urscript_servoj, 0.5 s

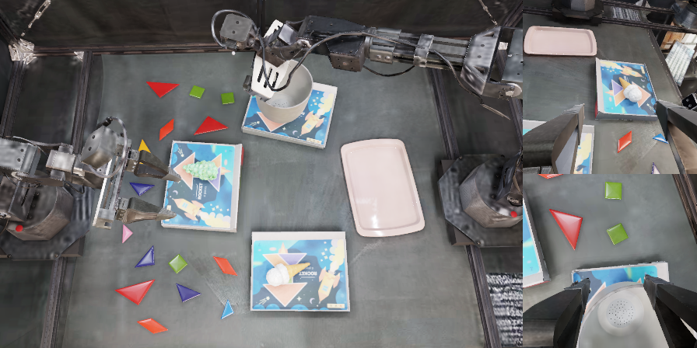R joints -24 18 -3 -2 43 -6, 237 28 157, 23 45 -86, 94 -33 8, 45. L joints -7 -46 65 -2 1 -10, -41 161 236, -14 -93 -35, -97 6 21, 62. Camera -279 25 918, 37 -1 -93, -3 -100 0
servoj([-0.4272, 0.3133, -0.0523, -0.0357, 0.7586, -0.1008]) # right
rq_move(70) # right
servoj([-0.1190, -0.8064, 1.1393, -0.0334, 0.0177, -0.1824]) # left
rq_move(0) # left

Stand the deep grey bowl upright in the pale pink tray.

servoj([-0.5756, 0.3602, -0.2676, 0.0223, 1.2370, -0.0626]) # right
rq_move(105) # right
servoj([-0.2769, -0.6492, 0.9881, 0.0083, 0.3309, -0.4106]) # left
